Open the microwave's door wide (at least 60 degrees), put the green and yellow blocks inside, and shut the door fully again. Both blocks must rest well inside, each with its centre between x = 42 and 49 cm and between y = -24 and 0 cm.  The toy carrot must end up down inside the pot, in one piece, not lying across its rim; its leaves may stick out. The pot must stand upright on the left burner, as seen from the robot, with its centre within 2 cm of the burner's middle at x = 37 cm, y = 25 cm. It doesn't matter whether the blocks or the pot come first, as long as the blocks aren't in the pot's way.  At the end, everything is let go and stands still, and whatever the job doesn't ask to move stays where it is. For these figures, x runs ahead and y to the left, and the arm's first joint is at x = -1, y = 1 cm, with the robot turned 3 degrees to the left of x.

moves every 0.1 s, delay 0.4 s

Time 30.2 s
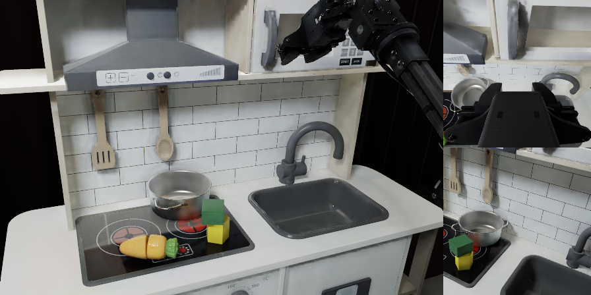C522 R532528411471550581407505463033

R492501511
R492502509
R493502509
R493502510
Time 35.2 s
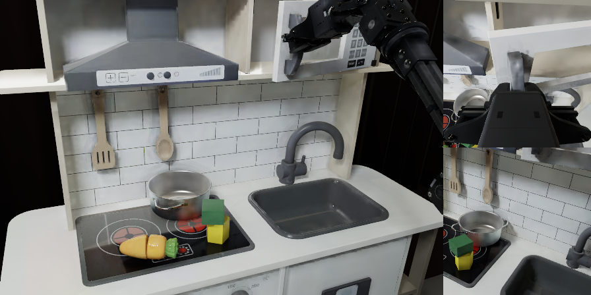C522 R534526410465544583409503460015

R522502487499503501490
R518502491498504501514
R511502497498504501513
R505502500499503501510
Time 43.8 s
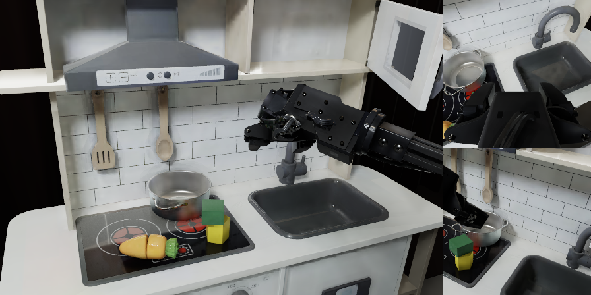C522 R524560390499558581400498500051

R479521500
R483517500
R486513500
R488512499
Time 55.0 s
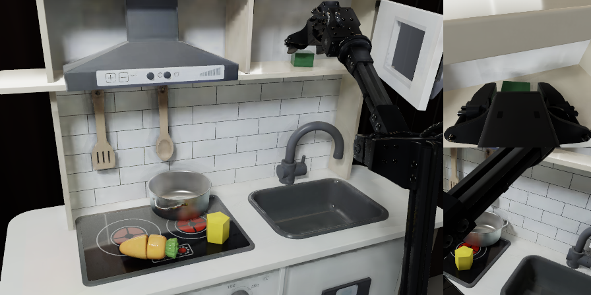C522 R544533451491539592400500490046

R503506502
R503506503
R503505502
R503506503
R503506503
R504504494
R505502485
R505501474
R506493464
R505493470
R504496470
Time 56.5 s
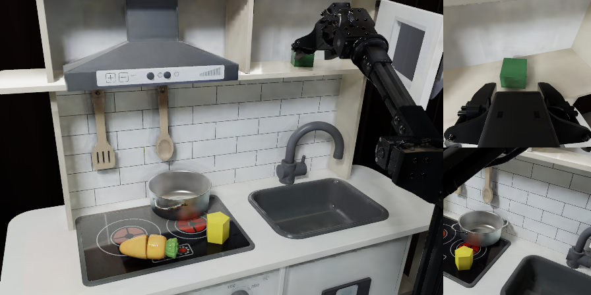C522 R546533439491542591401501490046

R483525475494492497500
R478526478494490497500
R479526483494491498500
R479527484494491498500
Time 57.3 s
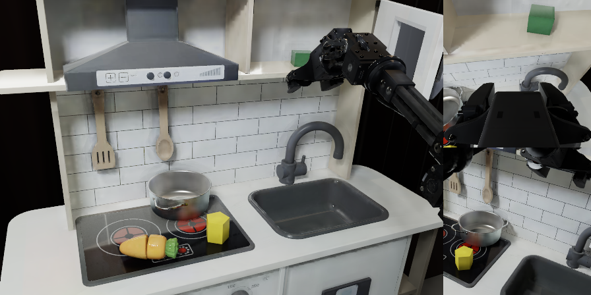C522 R540545421483551584403504478051

R478530482494490497500
R478530482494490497500
R478531481493489497500
R478530481493490497500
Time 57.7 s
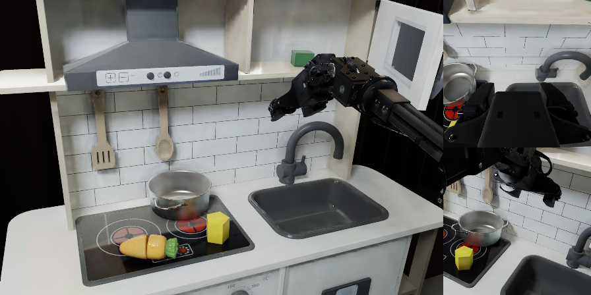C522 R532555415475559577406505465051

R479530481494490497500
R478530481494490497500
R479531481493490497500
R480529483493491497500
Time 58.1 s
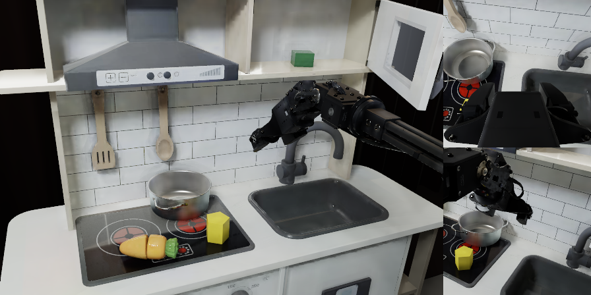C522 R524566408468566568412505453051

R483526485494492497500
R486523487495493498500
R489521489495494498500
R491518492496496498500
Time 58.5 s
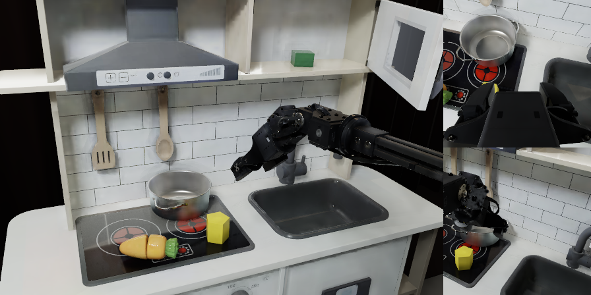C522 R517576402462572559419505442051

R493515493497497498500
R494514493497497498500
R495513494497497498500
R495514495497497498500
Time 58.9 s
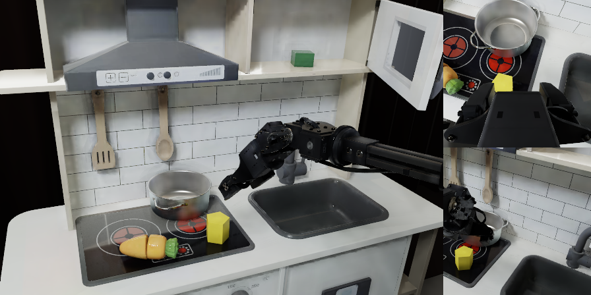C522 R512582398459575552423503436051

R495513494497498498500
R495513494497498498500
R496511495498498499500
R499509497
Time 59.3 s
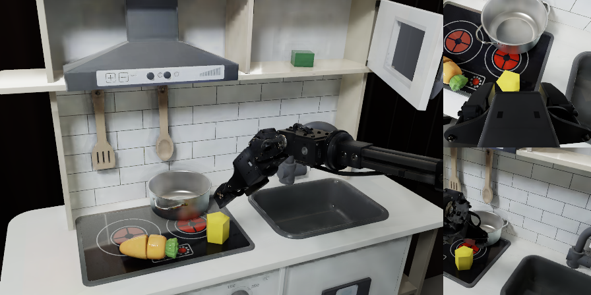C522 R510584396459576549426503433051

R500507497
R499507497
R499507497
R500506498
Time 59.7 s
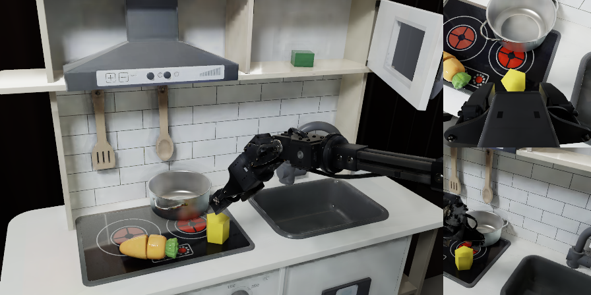C522 R508586395458577548427503432051

R500506498
R499506498
R500507497
R500507498
R500507498
R499506497
R500506498
R500506498
R500506498
R500506498
R500506498
R500506498
R499505498
R499503499
R500502499
R500502499
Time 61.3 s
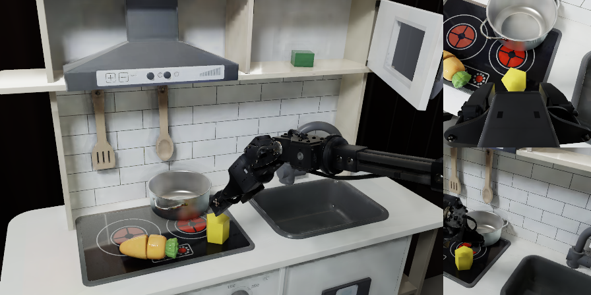C522 R508587395458578547427502431051

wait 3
R498510502
R496518505
R494525507
R493527507
R494525506
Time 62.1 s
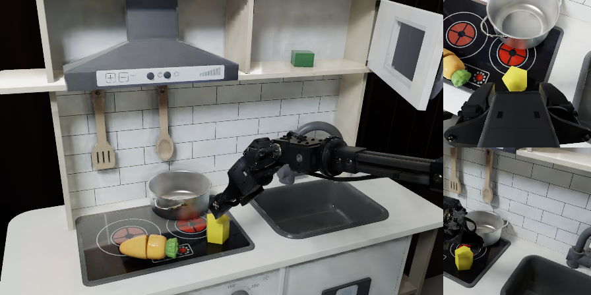C522 R508588395458578547427502431051

R494522505
R497513503499499499460
R499506500499499499460
R500501500499500499461
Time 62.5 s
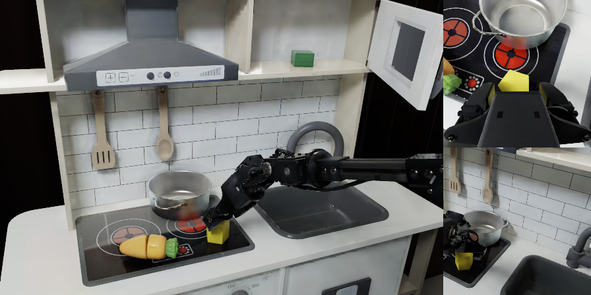C522 R506597398458578547427502432051

R500501500499500499464
R500501500500500499464
R500500501501499500464
R503491498
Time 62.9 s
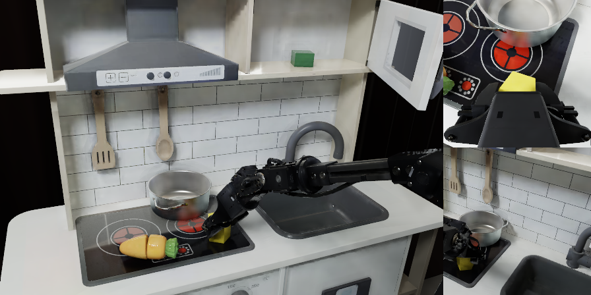C522 R504601399458578546428502431037

R506482495
R508473492
R509465494
R506473498
R502482503504501501490
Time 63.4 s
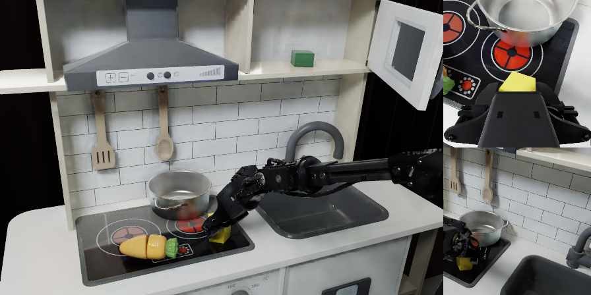C522 R505601398458579545428501431037

R501490504
R500491504
R501491504
R501491504
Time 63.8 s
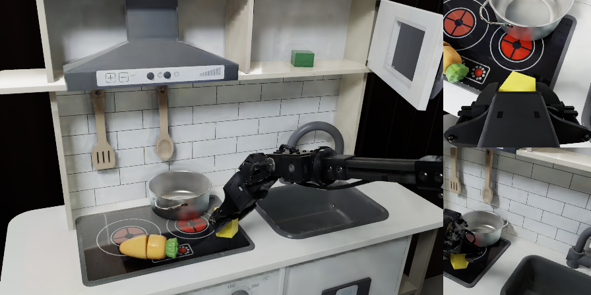C522 R507595394459581542429501430037

R501492504
R500492503
R500492503
R500492504
R500492504
R500491504
R500491504
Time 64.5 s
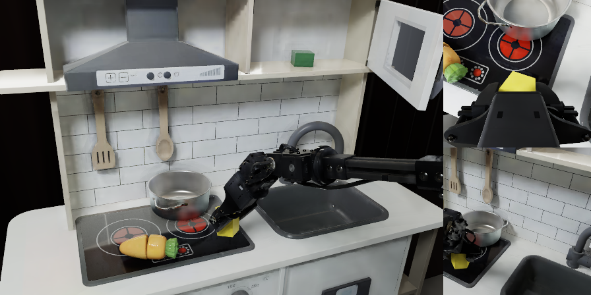C522 R507595394459581543429501430037

R501492503
R501492503
R500492504
R500491504
R500491504
R500492504
R501492503
R500491504
R500492504
R500491504
R500491504
R501492503
R504484507504502502490
R508476510505504503490
R513462515508507504490
R520451520510510505490
R524444524512511506490
R527442524513512506490
R529442524513513506490
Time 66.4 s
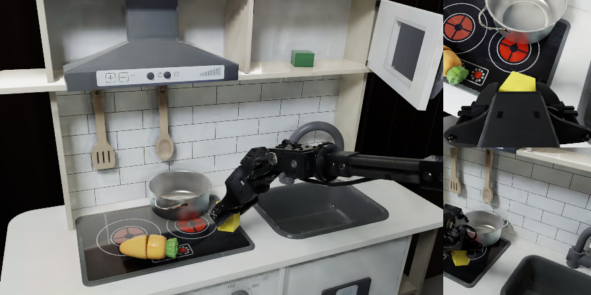C522 R508591395459579545427501431037

R529441523513513506490
R529440523513513506490
R529441522513513506490
R530443522512513506490
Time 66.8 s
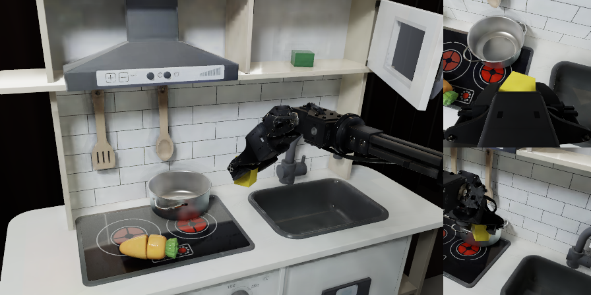C522 R516573403460570559419503441037

R530445522511513505490
R526451524510512504490
R523458526509510504490
R515471531506508503490
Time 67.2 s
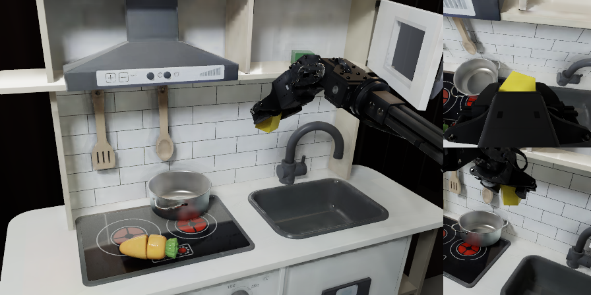C522 R525551411464556575411504455037

R509479535504507502490
R504490524502504501490
R501497525
R499497528
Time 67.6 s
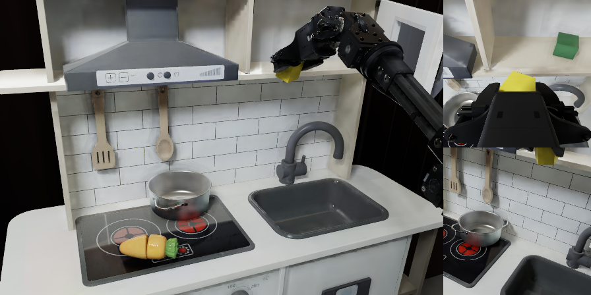C522 R532533420471543585406502467037

R499498529
R499502525
R500502519
R502500515
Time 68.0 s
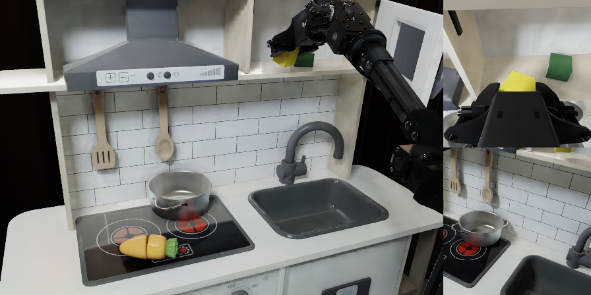C522 R531530430472541587405501469037

R502498511
R503497509
R503499506
R504500504
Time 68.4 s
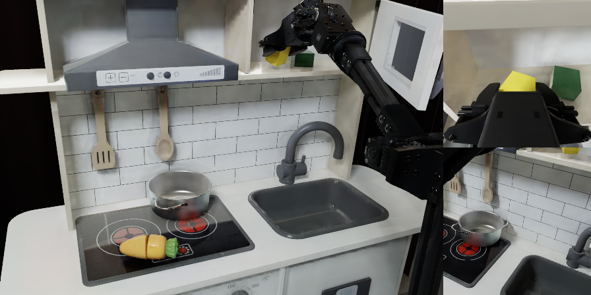C522 R529532439473542587405501470037

R504501504
R503501504
R503502504
R504502502500502499514
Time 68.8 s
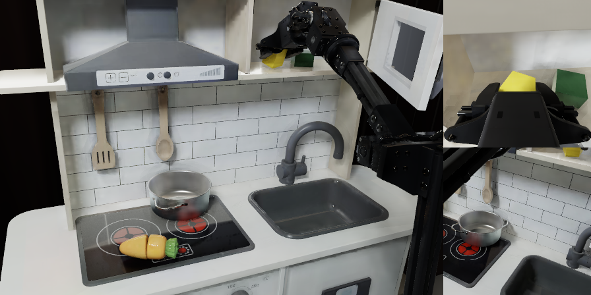C522 R528534442473542587405501470037

R504501501500502499510
R504499501500501499509
R504499501
R504500500
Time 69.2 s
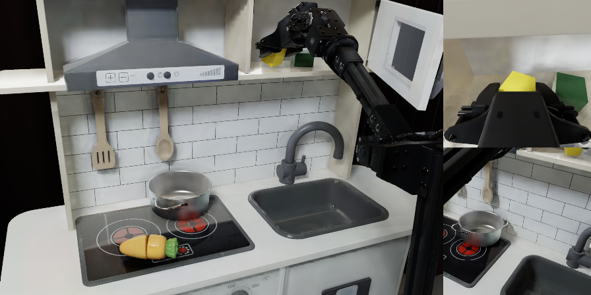C522 R528533443473540587405501470037

R503499500
R503499500
R503499500
R504499501
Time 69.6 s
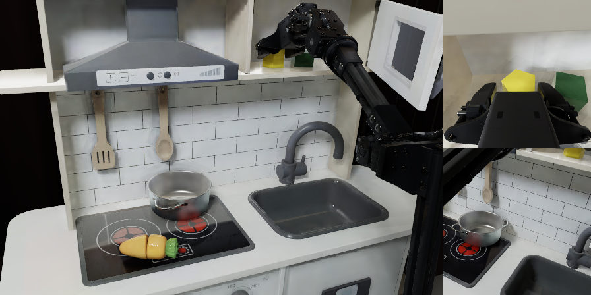C522 R528534443474541588404501471046

R504499501
R503498500
R503498500
R503498500
R503498500
R503499501
R503499501
R503498500
R503499500
R503499500
R503499501
R503499501
R503499500
R503499500
R503499501
R503499501
R503499500
R503499500
R503498500
R503499501
R503498500
R503499500
R506497491
R508496482
R511494471
R514485463503501501500
R514486466503501501500
R515488466502502500500
R515490464500503500500
R516491463500503500500
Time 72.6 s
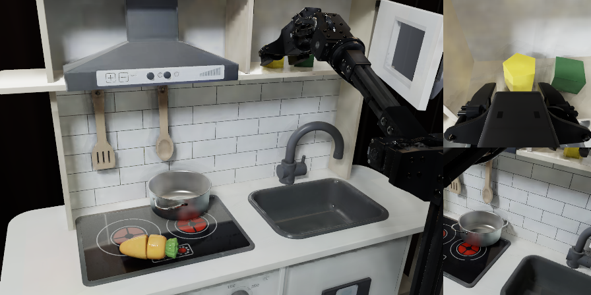C522 R530536437474544586404501471046

R518494463499505499462
R521497463497508499462
R522498463496508500475
R515497475498505500494
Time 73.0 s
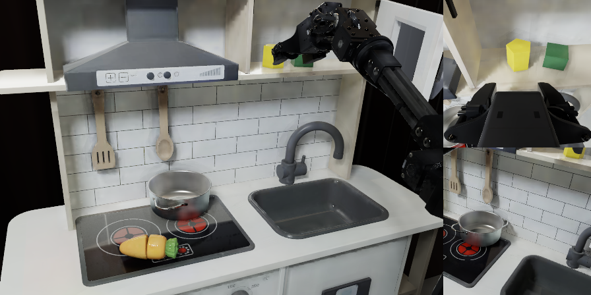C522 R534533424474543587404501471046

R516498476497507499500
R519502470495509499500
R521502465494509499500
R515499474497506500500
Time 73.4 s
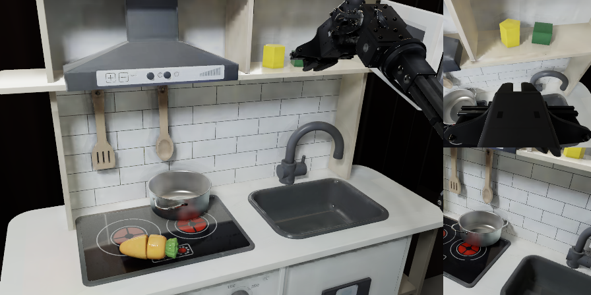C522 R540533412480547586403500478008

R516500475497507499500
R520503469495509499500
R523502464495510499500
R517500474498508499500
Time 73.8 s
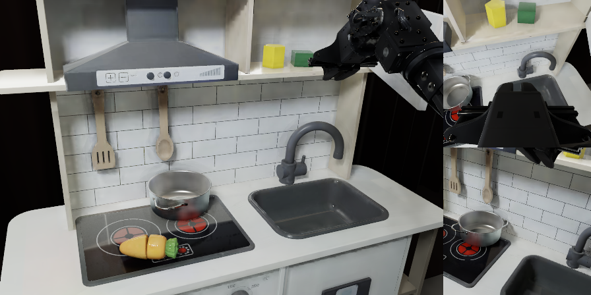C522 R546534401488554583401500486008

R519501477498510499500
R524503473496513499500
R525502473497514499500
R529501476499517499500
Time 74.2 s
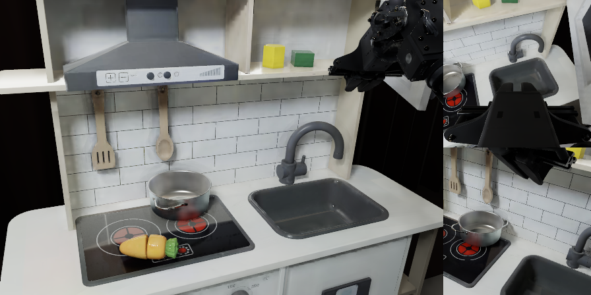C522 R552536391497560580400500496008

R534503479499520499500
R536504482500523499500
R536503485501523498500
R534502489501522498500
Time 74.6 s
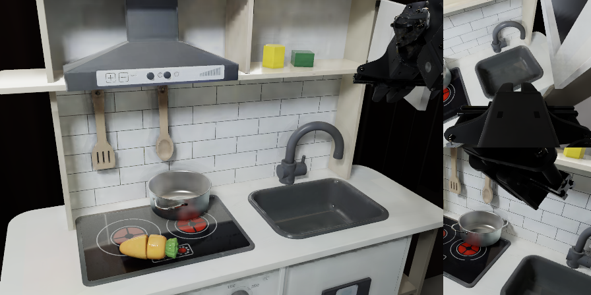C522 R560537383509564577401502510008

R534502491502523498500
R533502492503523498500
R533502493502522498500
R533502493502522498500
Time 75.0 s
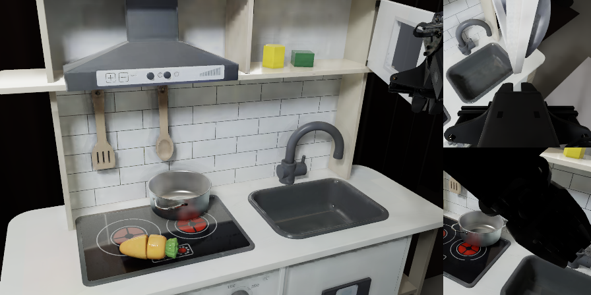C522 R573539377530564570407503537008

R533502494502523498500
R532504495501522498500
R532504495501521498500
R531505496501520499500
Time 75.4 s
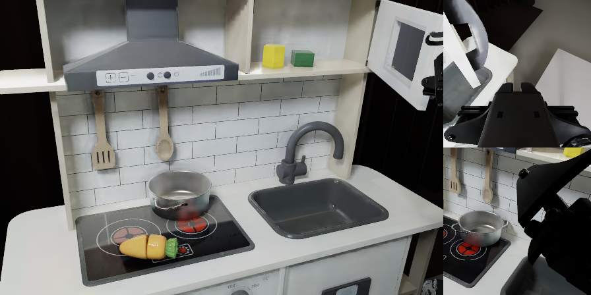C522 R585539374550561562421503561008

R531504497501520499500
R528503505500514499500
R525503513500508499500
R519501522499500500500
